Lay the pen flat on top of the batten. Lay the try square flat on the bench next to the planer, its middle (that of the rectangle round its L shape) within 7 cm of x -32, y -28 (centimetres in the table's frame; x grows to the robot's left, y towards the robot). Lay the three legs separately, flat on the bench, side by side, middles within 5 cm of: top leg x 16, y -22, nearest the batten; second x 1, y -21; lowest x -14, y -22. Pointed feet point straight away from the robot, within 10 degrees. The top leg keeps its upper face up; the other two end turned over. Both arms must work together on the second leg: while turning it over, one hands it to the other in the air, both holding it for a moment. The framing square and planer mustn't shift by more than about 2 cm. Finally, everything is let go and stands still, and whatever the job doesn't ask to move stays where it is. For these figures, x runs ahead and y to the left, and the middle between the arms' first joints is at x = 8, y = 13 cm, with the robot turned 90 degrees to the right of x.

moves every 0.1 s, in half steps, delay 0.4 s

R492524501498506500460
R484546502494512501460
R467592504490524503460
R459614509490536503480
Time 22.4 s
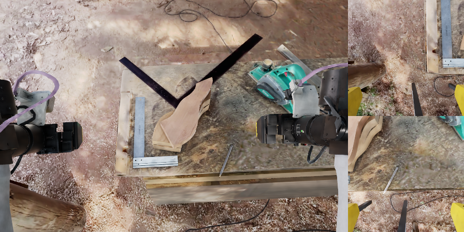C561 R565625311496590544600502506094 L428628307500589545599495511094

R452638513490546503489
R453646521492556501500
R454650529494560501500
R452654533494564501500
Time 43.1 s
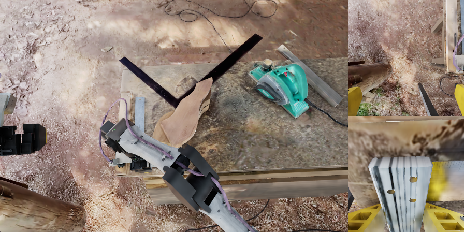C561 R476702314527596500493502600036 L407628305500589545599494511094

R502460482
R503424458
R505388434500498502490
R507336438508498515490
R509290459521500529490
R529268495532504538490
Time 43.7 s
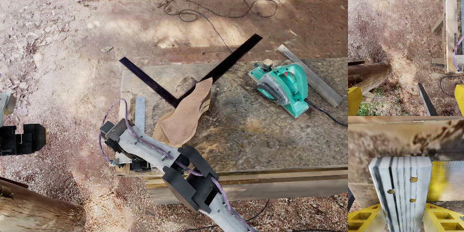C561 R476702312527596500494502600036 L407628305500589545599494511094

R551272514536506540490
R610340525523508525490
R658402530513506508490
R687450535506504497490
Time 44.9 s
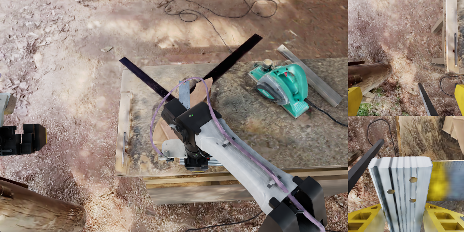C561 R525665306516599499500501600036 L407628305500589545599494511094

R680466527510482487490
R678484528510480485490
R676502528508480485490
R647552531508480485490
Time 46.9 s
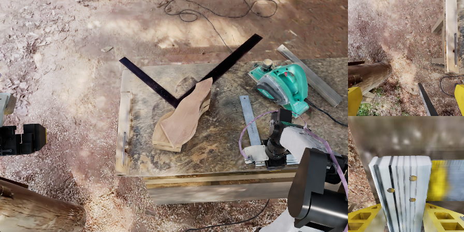C561 R588701316524597498494504600036 L407628305500589545599494511094

R515492506
R515492506
R515492506
R515492506
R515492506
R515492506
R515492506
R515492506
R515492506
R515470506 L509510507500508498460
R515448506 L520520514500516498460
R511402509506504497500 L537538528500528496460
R509358513508508497500 L548550538502538496460
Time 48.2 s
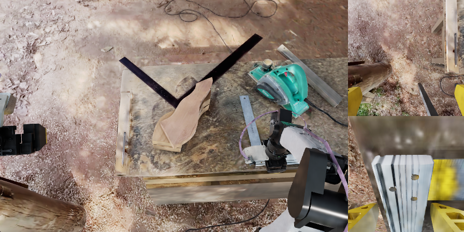C561 R588701316524597497494504600053 L407628305500589545599494511094

R486350535520530502500 L561558547504548496461
R465366546525554509500 L564562554508556497481
R440406550526572517500 L572568560511562495500
R430434548528582521500 L575572567513566493500
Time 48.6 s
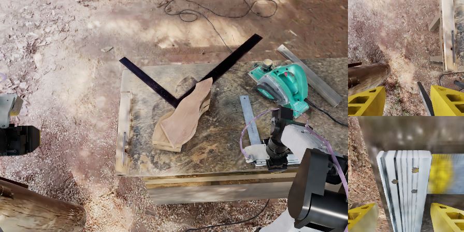C561 R589695317524597497494505600053 L411633307507590543600492501026

R432450553530588523500 L578578571513568493500
R435454561532592524500 L582580572515568492500
R438450569536594522540 L585580570517568490500
R439444578538596522540 L585580568519568488500
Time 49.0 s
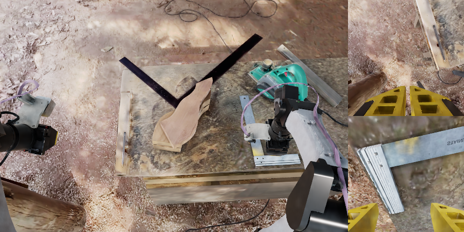C561 R581679327519598506519490598053 L422644314522589540596488473004

R441442580540596523522 L585580568519568488500
R442442584542596523500 L587582566520568486500
R442442584542596523500 L591582565520568484500
R443438590544598521500 L591582563520568482500
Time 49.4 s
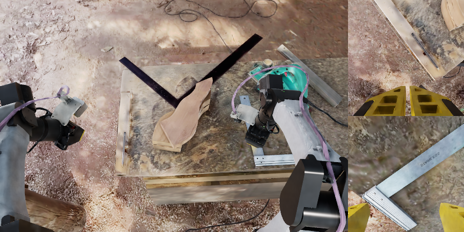C561 R569676336513598512557483580092 L434658324539586532581485443004

R447436595546598519500 L591578563522568482500
R451432595548598520500 L591570567526566481500
R455432594548600520500 L588562558526556481500
R457430596548600518500 L585558546520548482500
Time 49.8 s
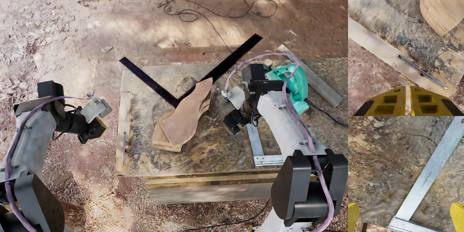C561 R556672346509597520586482547093 L447674333554582520556483419004

R457430594548600518500 L581554531516536484500
R458430588546600517500 L579552527514526487500
R468450573541594515500 L572548518509516489500
R479468564535588512500 L569546516505510491500
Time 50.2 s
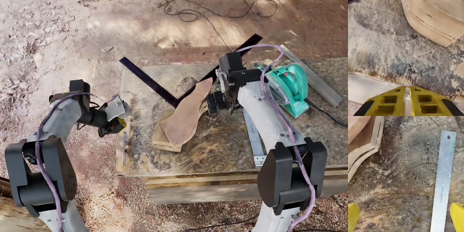C561 R543668359512594532599486505093 L459687342564576510529488405004

R502496536522566504500 L555544508501504492500
R520512520512546499500 L548544499497502494500
R530500505508530497500 L533532494495500493500
R529478509511520495500 L521520492495498493500
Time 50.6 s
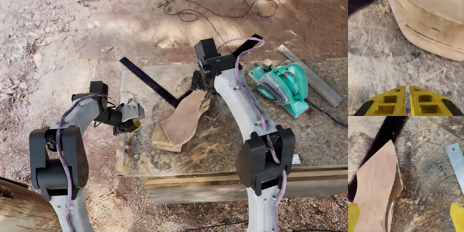C561 R531665372518589541593498464093 L470695347567574508518494402004

R527468511513514495500 L513514491493498495500
R527466513513510493500 L512512487493500495500
R524466515513508493500 L510512487493500495500
R524466515513508493500 L510512487493500495500
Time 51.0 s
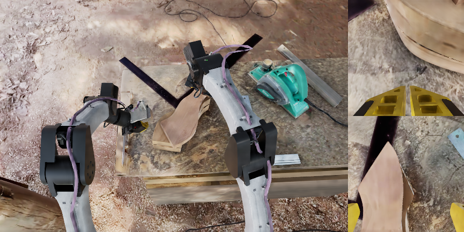C561 R530670373523590537586499450093 L474699348567573508517496402004

R524466515513508493500 L510512487491500495500
R524466515513508493500 L510512485491500495500
R524466515513508493500 L510512485491500495500
R524466515513508493500 L510512485491500495500
